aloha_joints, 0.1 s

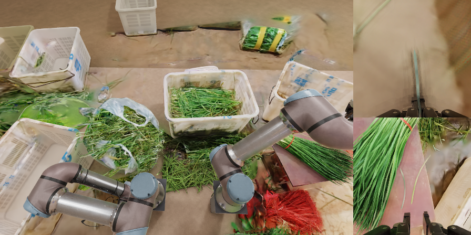R joints 21 -48 58 -99 -90 21, 400 -879 550, 0 0 -100, 100 0 0, 20. L joints 169 -2 135 -224 -90 194, -84 484 24, 0 0 -100, 91 -41 0, 4. Camera -174 49 1438, 54 3 -84, 3 -100 -1
[2.955, -0.027, 2.360, -3.911, -1.576, 3.394, 0.05, 0.366, -0.844, 1.004, -1.725, -1.566, 0.375, 0.23]

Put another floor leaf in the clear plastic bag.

[2.929, -0.040, 2.391, -3.931, -1.575, 3.369, 0.04, 0.366, -0.844, 1.004, -1.725, -1.566, 0.375, 0.22]
